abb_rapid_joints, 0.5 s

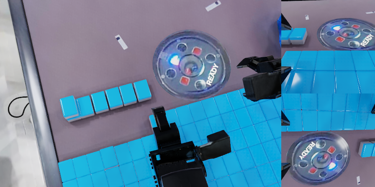R joints -21 -66 58 -106 3 18 29, 407 -275 100, 37 34 -86, 92 0 39, 65. L joints -13 5 -78 -88 -54 76 -20, 366 -39 63, 73 -3 -68, -68 -2 -73, 65. Camera 158 64 925, 32 -8 -94, -25 -97 0
T_ROB_R: MoveAbsJ [-21.1,-65.9,58.4,-105.8,3.1,18.0,29.0], vmax, fine, tool0;
T_ROB_R: g_MoveTo 65.3;
T_ROB_L: MoveAbsJ [-12.9,4.8,-78.1,-87.9,-54.4,75.5,-19.8], vmax, fine, tool0;
T_ROB_L: g_MoveTo 65.5;

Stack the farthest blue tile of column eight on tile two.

T_ROB_R: g_MoveTo 65.8;
T_ROB_L: MoveAbsJ [-12.9,4.1,-76.9,-85.8,-53.4,73.7,-18.7], vmax, fine, tool0;
T_ROB_L: g_MoveTo 66.2;
